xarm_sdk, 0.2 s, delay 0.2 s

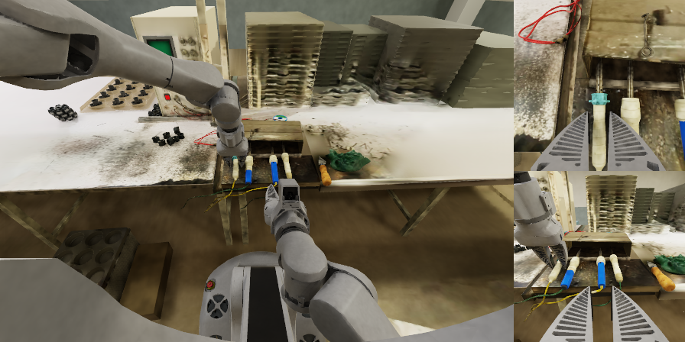R 219 -47 73, 92 1 -38, 2 -100 1, 32. L 400 102 23, 37 2 -93, 4 -100 0, 33. Camera -225 23 544, 75 0 -67, -1 -100 0
right.set_servo_cartesian([219.4, -47.1, 73.5, 178.7, -67.6, 2.2])
right.set_gripper_position(230)
left.set_servo_cartesian([400.2, 102.5, 23.0, 180.0, -21.9, 2.5])
left.set_gripper_position(231)

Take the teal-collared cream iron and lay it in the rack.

right.set_servo_cartesian([220.1, -48.1, 74.2, 179.6, -67.6, 1.2])
right.set_gripper_position(240)
left.set_servo_cartesian([400.8, 101.4, 22.4, 180.0, -21.9, 2.2])
left.set_gripper_position(0)
